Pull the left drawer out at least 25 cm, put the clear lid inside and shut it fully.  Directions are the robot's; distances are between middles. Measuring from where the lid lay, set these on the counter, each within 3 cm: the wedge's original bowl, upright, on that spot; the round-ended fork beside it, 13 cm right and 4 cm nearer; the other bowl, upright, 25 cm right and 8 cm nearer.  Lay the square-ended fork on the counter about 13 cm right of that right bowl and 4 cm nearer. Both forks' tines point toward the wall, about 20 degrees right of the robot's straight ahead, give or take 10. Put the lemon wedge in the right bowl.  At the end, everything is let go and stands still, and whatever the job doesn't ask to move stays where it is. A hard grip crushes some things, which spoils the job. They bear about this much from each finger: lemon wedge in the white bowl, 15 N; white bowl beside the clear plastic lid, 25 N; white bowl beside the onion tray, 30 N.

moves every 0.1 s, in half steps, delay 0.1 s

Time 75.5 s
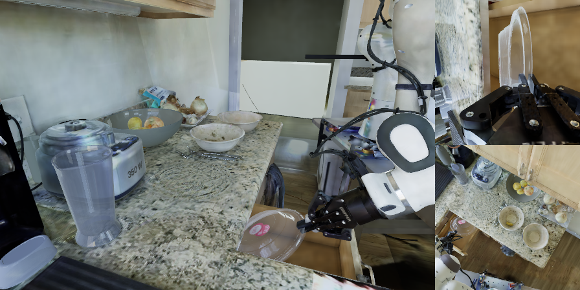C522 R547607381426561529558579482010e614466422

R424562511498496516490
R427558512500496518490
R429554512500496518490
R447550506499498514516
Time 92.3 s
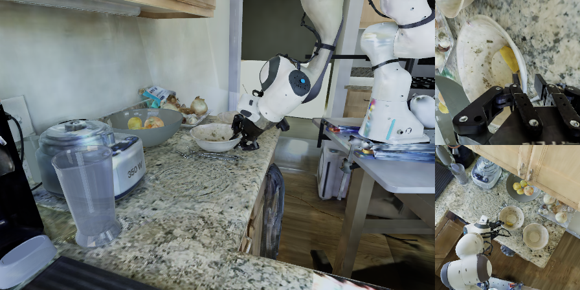C522 R515589471459570558543571444029e600445457

R481514495
R484514498
R490512500
R494508499
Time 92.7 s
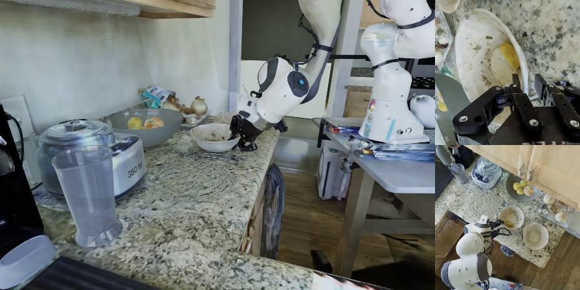C522 R513590471457570557543571444029e599446457

R499504498
R501500496
R503498497
R502496499
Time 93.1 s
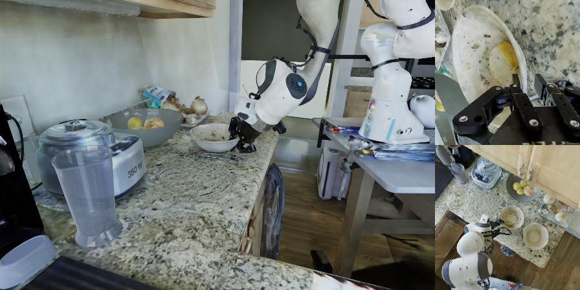C522 R512591471457571556543571444029e598447457

R502496500
R501496502
R501496502
R501496502
R502496500
R502496500
R502496500500500500481
R502496500500500500481
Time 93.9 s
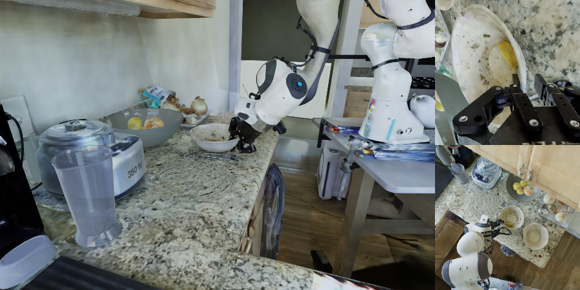C522 R512591471457571556543571444027e598447457

R502496500500500500484
R502496500500500500494
R502496500
R504498501
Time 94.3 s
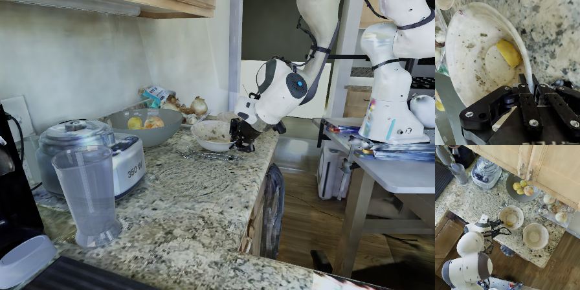C522 R512590471457571556543571444011e599447457

R503498503
R503500503
R503500503
R503500503
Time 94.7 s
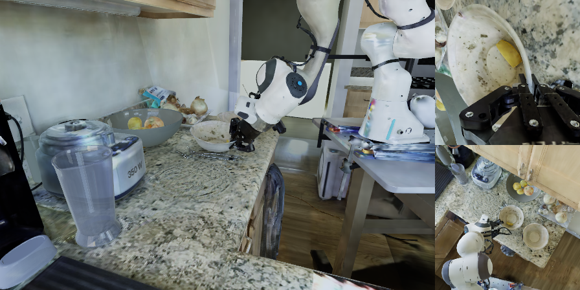C522 R512590471457571556543571444011e599446457

hold
R502488500
R500474500
R500454500
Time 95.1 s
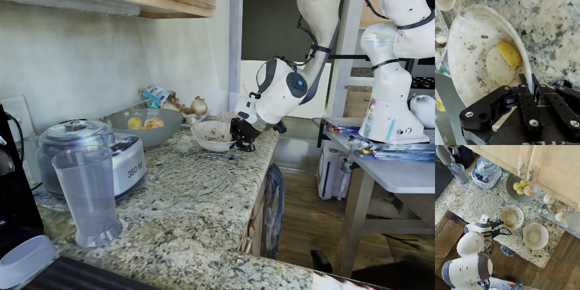C522 R512590471457571556543571444011e600445458

R502438500
R503434503
R505440503
R509460504
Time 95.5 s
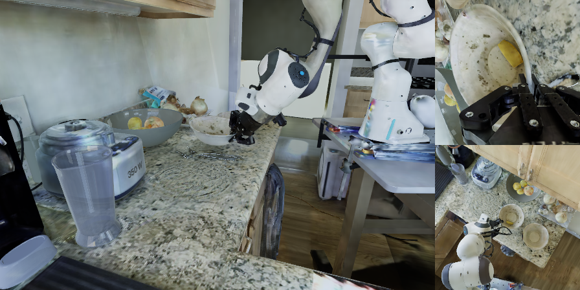C522 R511581471455570555543571444011e603442460

R510478502
R510492502501504494500
R508500502501504494500
R506502501501504496500
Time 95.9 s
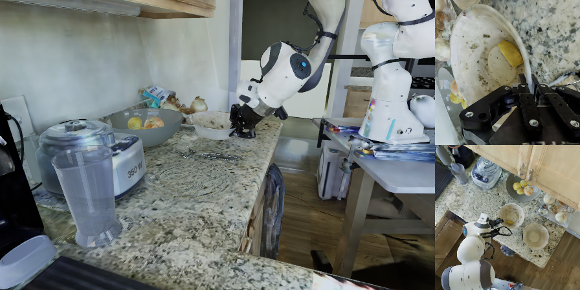C522 R512579471455570555543571444011e605439462

R504502501
hold
hold
hold
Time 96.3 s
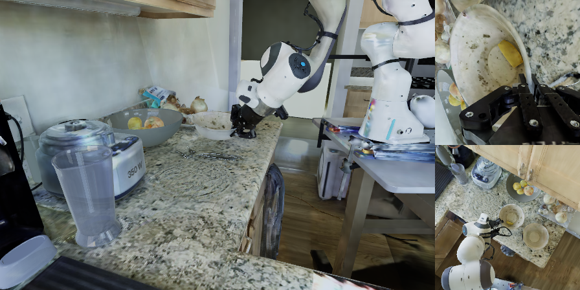C522 R513579471457571556543571444011e605439462

hold
R496498499
R496498499
R496498499
R496498499
R491498484500498500500
R489500469500496500500
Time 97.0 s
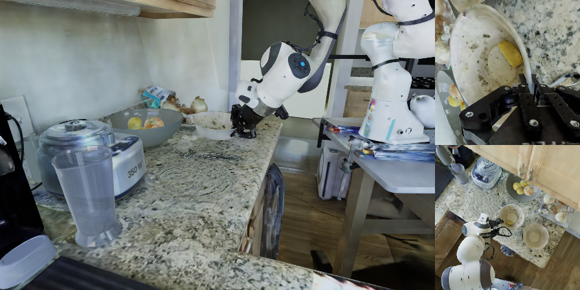C522 R513579470457571556543570444011e605439461

R483500439500492500500
R479502415500488500500
R473506387502484500500
R467510367502480500500
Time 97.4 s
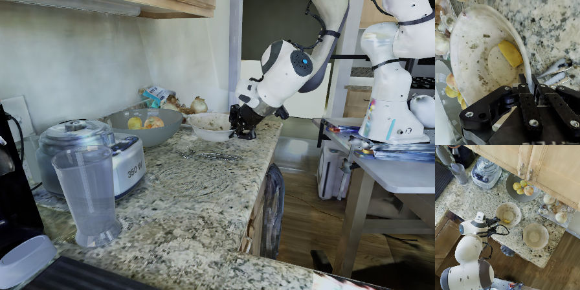C522 R510577458454572552547570446011e605440459

R462514354504480501500
R459518349504480501500
R455520348504480501500
R453520348502478500500
